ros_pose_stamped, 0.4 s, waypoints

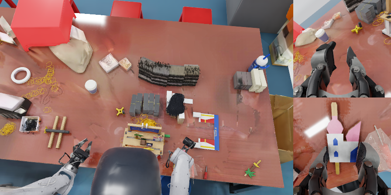R 342 -254 12, 22 -13 -97, -51 -86 0, 54. L 363 277 171, 93 -35 -10, -35 -80 -48, 19. Camera 58 -50 1396, 44 2 -90, 8 -100 1
right_pose: {position: {x: 0.3424, y: -0.2537, z: 0.0120}, orientation: {x: 0.956, y: -0.263, z: 0.123, w: 0.036}}
right_gripper: {position: 0.0539}
left_pose: {position: {x: 0.3632, y: 0.2769, z: 0.1711}, orientation: {x: -0.672, y: 0.310, z: -0.670, w: 0.049}}
left_gripper: {position: 0.0194}

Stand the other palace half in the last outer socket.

right_pose: {position: {x: 0.3422, y: -0.2533, z: 0.0346}, orientation: {x: 0.956, y: -0.263, z: 0.122, w: 0.035}}
right_gripper: {position: 0.0136}
left_pose: {position: {x: 0.3634, y: 0.2769, z: 0.1710}, orientation: {x: -0.672, y: 0.310, z: -0.671, w: 0.048}}
left_gripper: {position: 0.0199}
